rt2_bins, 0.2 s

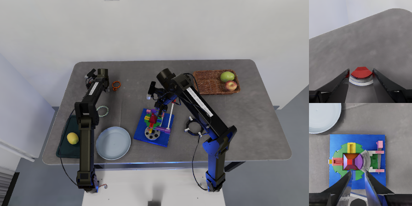R 316 -34 262, 13 40 -91, 96 -28 1, 17. L 620 415 71, 43 73 -53, 86 -51 -1, 30. Camera -121 -34 986, 53 2 -85, -1 -100 -3

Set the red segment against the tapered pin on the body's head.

0 128 128 128 128 128 128 204 128 128 142 128 129 129 254
